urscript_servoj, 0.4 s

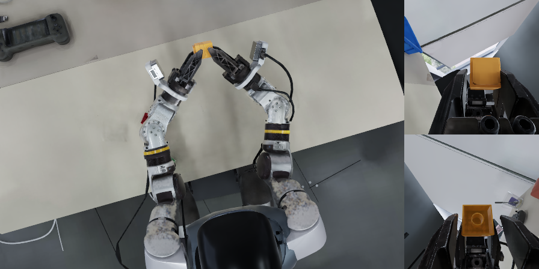R joints -47 -1 -31 28 56 47 35, 419 -39 200, 65 67 37, 49 1 -87, 47. L joints -48 0 16 28 -62 41 -28, 420 -10 203, 64 -67 37, -50 1 87, 32. Camera 158 26 960, 10 -1 -99, -20 -98 -1
servoj([-0.8257, -0.0121, -0.5365, 0.4866, 0.9690, 0.8267, 0.6195]) # right
rq_move(107) # right
servoj([-0.8319, -0.0087, 0.2863, 0.4817, -1.0870, 0.7083, -0.4923]) # left
rq_move(156) # left

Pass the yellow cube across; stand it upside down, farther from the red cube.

servoj([-0.8330, -0.0074, -0.5321, 0.4865, 0.9645, 0.8227, 0.6134]) # right
rq_move(255) # right
servoj([-0.8372, -0.0004, 0.2826, 0.4902, -1.0866, 0.7130, -0.4979]) # left
rq_move(255) # left
